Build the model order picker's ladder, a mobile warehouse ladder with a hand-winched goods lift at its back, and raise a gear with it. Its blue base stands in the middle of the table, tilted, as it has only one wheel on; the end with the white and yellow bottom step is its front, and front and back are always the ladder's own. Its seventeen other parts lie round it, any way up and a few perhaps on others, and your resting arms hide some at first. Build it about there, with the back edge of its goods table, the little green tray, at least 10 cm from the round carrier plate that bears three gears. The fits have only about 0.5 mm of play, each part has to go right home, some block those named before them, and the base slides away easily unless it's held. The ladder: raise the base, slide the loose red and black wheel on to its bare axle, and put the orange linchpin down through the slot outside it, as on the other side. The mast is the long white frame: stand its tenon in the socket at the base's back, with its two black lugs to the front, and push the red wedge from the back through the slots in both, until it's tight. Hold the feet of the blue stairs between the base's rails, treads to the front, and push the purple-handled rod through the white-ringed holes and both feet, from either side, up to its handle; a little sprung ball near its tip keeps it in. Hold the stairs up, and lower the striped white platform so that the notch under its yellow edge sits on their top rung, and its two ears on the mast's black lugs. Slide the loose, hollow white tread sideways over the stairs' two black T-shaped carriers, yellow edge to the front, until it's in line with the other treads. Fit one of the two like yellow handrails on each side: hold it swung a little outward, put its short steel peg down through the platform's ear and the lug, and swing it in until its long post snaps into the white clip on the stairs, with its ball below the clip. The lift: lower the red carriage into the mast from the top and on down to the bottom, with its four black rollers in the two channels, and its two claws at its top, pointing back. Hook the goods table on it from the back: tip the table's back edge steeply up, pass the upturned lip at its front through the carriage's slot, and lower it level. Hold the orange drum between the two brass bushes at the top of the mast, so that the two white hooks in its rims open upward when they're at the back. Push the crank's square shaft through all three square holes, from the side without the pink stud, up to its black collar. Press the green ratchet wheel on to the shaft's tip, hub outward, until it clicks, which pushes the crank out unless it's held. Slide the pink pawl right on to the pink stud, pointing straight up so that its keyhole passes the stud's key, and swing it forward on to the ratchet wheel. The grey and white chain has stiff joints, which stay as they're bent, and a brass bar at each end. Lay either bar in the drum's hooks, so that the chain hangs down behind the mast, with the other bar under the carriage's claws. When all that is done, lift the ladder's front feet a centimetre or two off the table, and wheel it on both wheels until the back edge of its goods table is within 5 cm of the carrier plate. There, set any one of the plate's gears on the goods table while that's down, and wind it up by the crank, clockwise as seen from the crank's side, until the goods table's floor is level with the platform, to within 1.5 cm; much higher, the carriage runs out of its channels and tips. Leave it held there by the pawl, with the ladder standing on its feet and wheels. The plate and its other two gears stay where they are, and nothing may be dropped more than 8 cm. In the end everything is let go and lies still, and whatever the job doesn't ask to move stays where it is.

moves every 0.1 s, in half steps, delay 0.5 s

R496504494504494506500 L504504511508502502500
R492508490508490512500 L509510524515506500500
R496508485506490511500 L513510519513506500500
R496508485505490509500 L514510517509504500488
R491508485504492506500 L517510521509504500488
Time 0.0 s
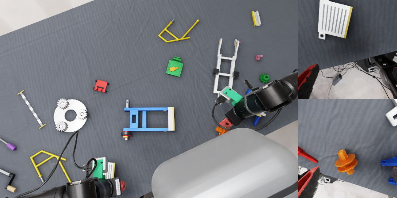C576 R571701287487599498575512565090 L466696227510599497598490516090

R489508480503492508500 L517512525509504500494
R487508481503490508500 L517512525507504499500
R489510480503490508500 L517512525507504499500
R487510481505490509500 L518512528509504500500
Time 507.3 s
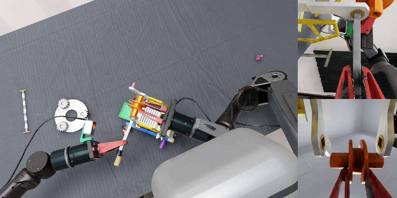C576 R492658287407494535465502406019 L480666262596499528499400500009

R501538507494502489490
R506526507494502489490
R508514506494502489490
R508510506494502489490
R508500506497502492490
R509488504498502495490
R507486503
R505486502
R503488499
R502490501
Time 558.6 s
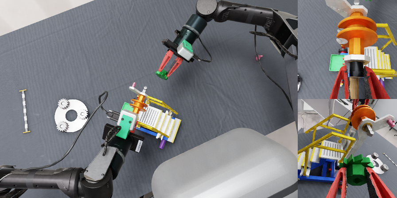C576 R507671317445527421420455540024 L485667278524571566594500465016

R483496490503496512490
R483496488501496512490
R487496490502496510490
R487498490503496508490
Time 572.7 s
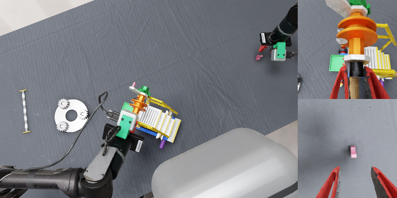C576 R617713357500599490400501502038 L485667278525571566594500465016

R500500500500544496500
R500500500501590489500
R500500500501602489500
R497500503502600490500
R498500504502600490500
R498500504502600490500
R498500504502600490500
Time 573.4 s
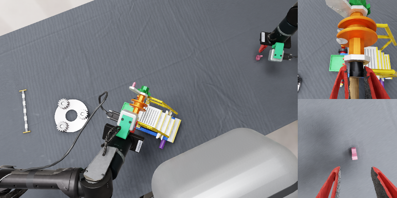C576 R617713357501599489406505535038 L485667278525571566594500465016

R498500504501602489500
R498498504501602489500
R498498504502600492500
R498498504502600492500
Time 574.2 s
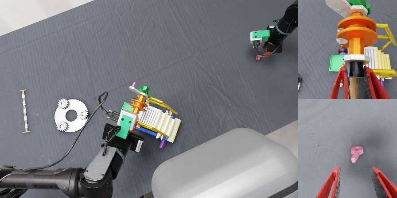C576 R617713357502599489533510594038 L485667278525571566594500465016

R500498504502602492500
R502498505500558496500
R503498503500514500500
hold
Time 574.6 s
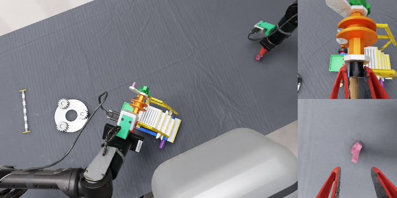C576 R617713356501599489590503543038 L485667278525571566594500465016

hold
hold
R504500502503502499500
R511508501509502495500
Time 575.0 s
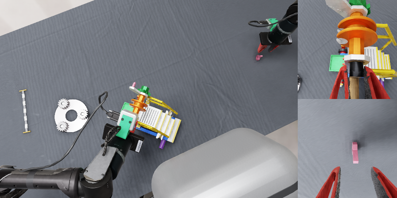C576 R617713357501599489600499501038 L485667278525571566594500465016

R521514498518502490500
R527520495526502487500
R527518493531502490500
R519512487536500494500
R509502484536500499500
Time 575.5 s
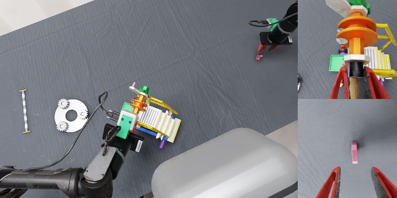C576 R617714358502600492600498500038 L485667278525571566594500465016

R497496479533496504500
R488490477532494508500
R482486472524494509500
R483486475518496508500
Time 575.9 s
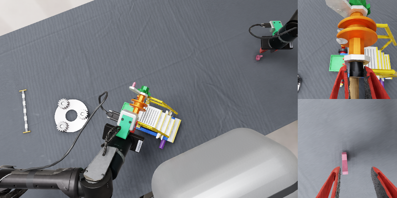C576 R621717358509598515600491496038 L485667278525571566594500465016

R488490483510496507500
R496496489
hold
hold
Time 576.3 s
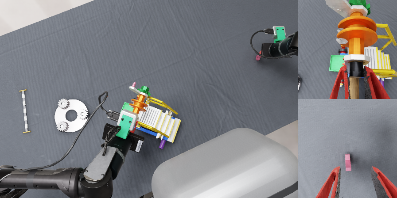C576 R618715354504593537600497497038 L485667278525571566594500465016

hold
hold
R500508504
R501516507
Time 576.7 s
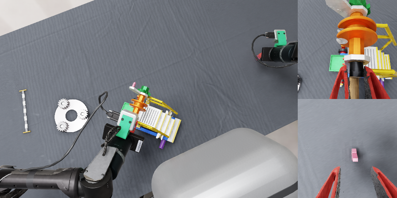C576 R617714352501591541600499499038 L485667278525571566594500465016

R502520510
R498520508
R498518508
R498514508
R498512508
R498510505
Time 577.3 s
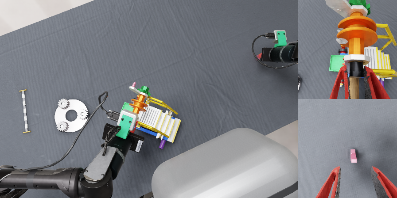C576 R618716353501591541600499499038 L485667278525571566594500465016

R498510504
R498510504
R499510506
R499510506
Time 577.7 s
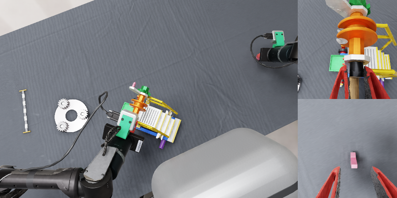C576 R618719354501591541600500499038 L485667278525571566594500465016

R499508506
R498508504
R498508504
R498508504
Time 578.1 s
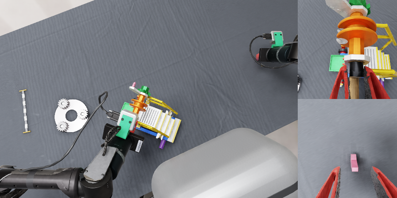C576 R618720355501591541600500499038 L485667278525571566594500465016

R498508505
R498508505
R498508504
R498508504
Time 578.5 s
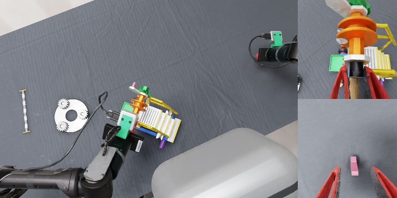C576 R618721355501591541600500499038 L485667278525571566594500465016

R500508504
R498506505
R498506504
R498504504502500501461
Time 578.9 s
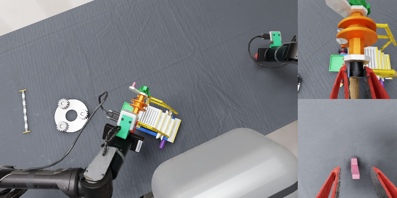C576 R617723356501591541600500499038 L485667278525571566594500465016

R499504502502500501461
R499502502500500500476
R500502500500500500493
R502502501500500500493
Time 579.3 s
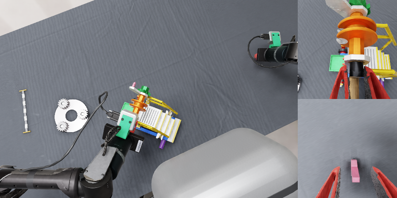C576 R617724356501591541600500499038 L485667278525571566594500465016

R500502500500500500493
hold
hold
hold
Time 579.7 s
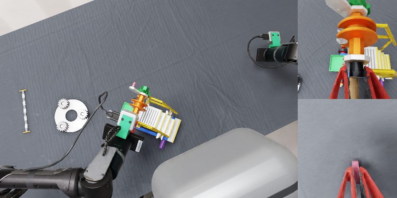C576 R617724357500591542600500499008 L485667278525571566594500465016

hold
R466486511498498504493
R393448528495488511493
R324406538493476516493
R334402536497474516492
R408442519502484510493
R474478508
R501492503
R502494501
R502494501
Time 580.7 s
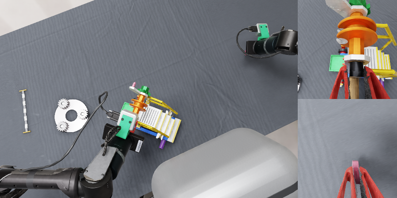C576 R593712361489593536599508510008 L485667278525571566594500465016

R500496500
R499496502
R499496502
R499496502
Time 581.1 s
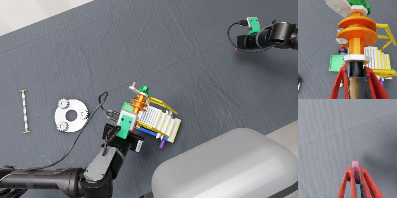C576 R590710362487592536599509512008 L485667278525571566594500465016

hold
R487496500
R448488503498492504492
R394472502497480507492
R337456496496468509492
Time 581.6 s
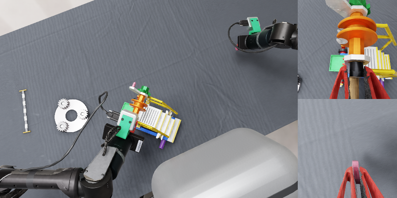C576 R590710362487592537599509512008 L485667278525571566594500465016

R298436484496460509492
R273416467496452509492
R259398445497446507492
R262386419499440502492
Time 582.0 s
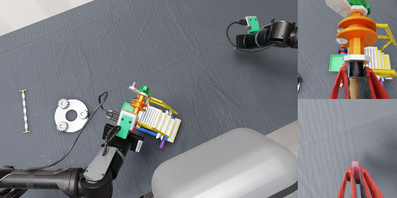C576 R583707362484593535598511516008 L485667278525571566594500465016

R275380395502438496492
R298380374503436493492
R328388362507438490492
R360402359510444487492
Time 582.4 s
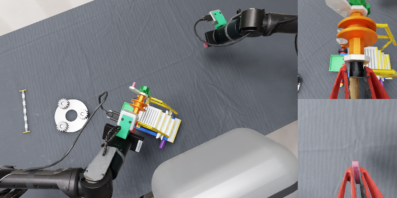C576 R543692356471593524589516544008 L485667278525571566594500465016

R392420367511450485492
R419440384508458486492
R445458409508468488492
R470478445506482492492
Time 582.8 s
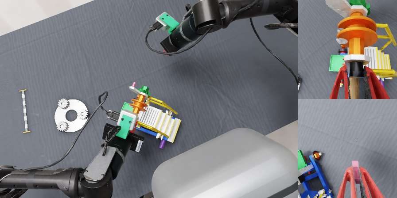C576 R506669334468594512564512576008 L485667278525571566594500465016

R487492476502492496492
R495498496
hold
hold
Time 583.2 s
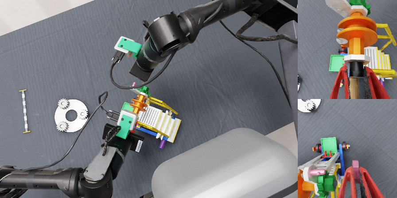C576 R489657311474596509539502592008 L485667278525571566594500465016

hold
hold
hold
hold
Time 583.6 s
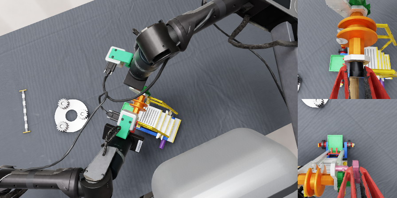C576 R488655308475596509536501593008 L485667278525571566594500465016

hold
R499500497
R498500495
R497500492502502501492
R498500490
R498500490
R497500492
R497500492
R497502492
R498502490
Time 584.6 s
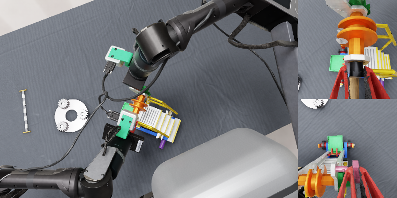C576 R487655308475596509537501593008 L485667278525571566594500465016

R496502489
R495500491
R495500491
R498500495
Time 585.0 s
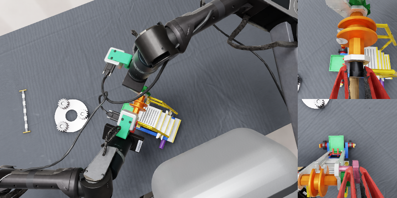C576 R487655307475596509537501593008 L485667278525571566594500465016

R498500495
hold
hold
R498500495
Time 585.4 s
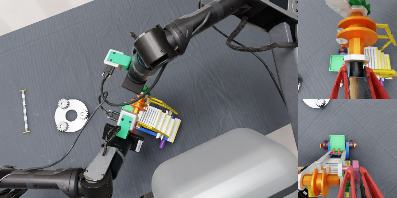C576 R487655306475596510538500593008 L485667278525571566594500465016

R497500492
R497500492
R497500492
R496500494
R498500495
R498500495
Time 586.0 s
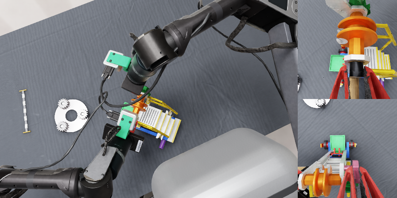C576 R486655305475596510538500593008 L485667278525571566594500465016

R496500494
R497500492
R497500492
R497500492
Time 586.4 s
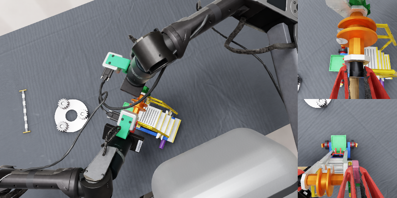C576 R486655304475596510537500593008 L485667278525571566594500465016

R498500495
hold
hold
hold
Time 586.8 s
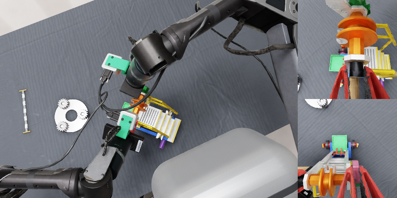C576 R486655303475596510537500593008 L485667278525571566594500465016

R499500497500500504507
R501500498502500510500
R501502498503498512500
R501502498502498514500
R503502499503500517500
R503502499507500519500
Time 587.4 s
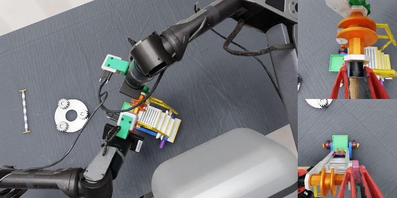C576 R486655303475596511538500593008 L485667278525571566594500465016

R503502497506500520500
R503502497506500520500
R503502499507498523500
R503502499507498523500
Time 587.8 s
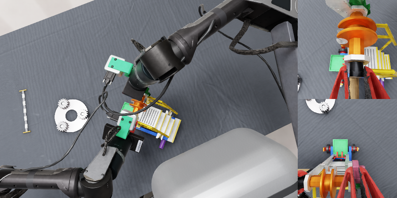C576 R486655303466593514537500593008 L485667278525571566594500465016

R503502499507500523500
R504502500507500523500
R504502500509498524500
R504502500509500524500
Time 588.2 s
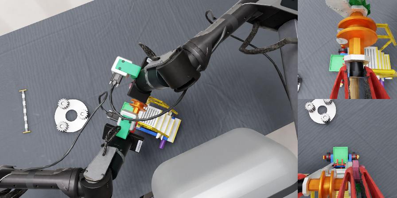C576 R487655302454587519537500593008 L485667278525571566594500465016

R504502500509500524500
R504504500509500524500
R504504500509500524500
R504504500509500524500
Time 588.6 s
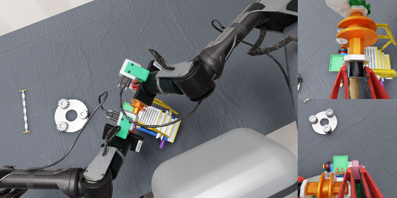C576 R487655302441577524537500593008 L485667278525571566594500465016

R504504500506500525500
R504504500506500525500
R504504500509500524500
R504504500509500524500
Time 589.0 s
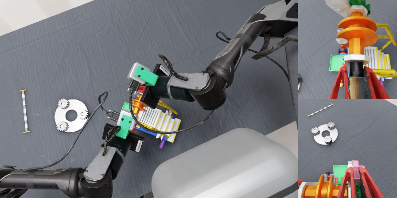C576 R488656302429565529537500593008 L485667278525571566594500465016

R504504500509500524500
R504504500509500524500
R504504500509500524500
R504504500507500523500
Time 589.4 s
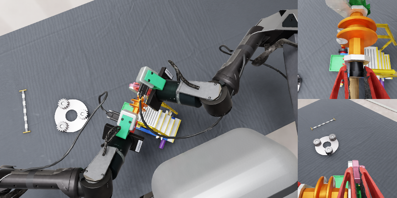C576 R489656302420550532537501593008 L485667278525571566594500465016

R504504500507502523500
R504506500509502524500
R504506500509500524500
R504506500508500521500
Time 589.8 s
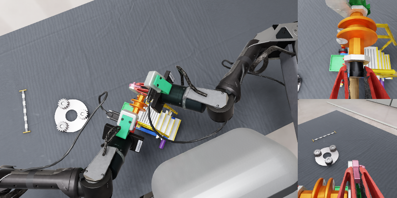C576 R489657302413535534537500593008 L485667278525571566594500465016

R504506502506500520500
R502506501507500519500
R504506502506502516500
R503504499506502516500
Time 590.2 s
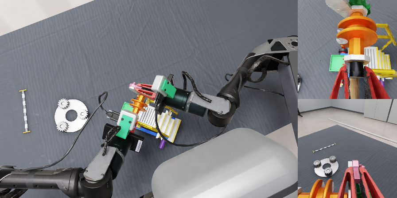C576 R490658301408518536537501593008 L485667278525571566594500465016

R502504501503500512500
R502504501503500508500
R502504501
hold
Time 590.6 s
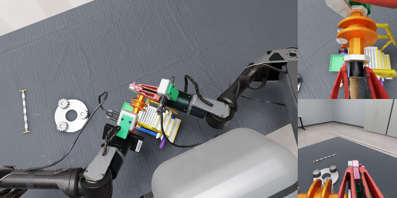C576 R490658301407504537537501593008 L485667278525571566594500465016

hold
hold
R502500501499500502514 L501500498497500501518
R502500501499500502510 L501500498497500501518
